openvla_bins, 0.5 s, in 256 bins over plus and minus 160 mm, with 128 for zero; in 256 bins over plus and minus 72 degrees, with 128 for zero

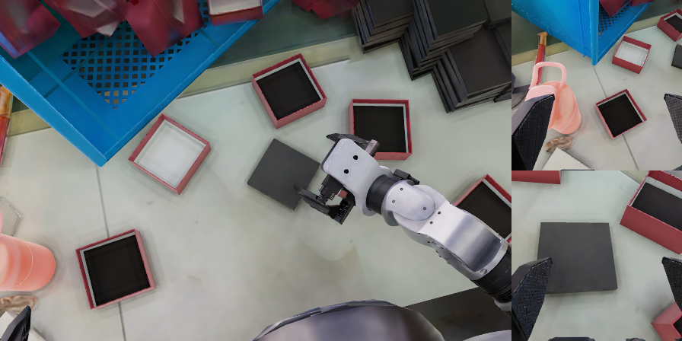R 86 -8 677, -64 -36 68, 56 -82 10, 82. L -252 125 432, 11 -63 77, 99 12 -5, 82. Camera 714, 0 -26 -96

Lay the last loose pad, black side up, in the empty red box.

117 138 140 125 118 126 255 128 128 128 128 128 128 255
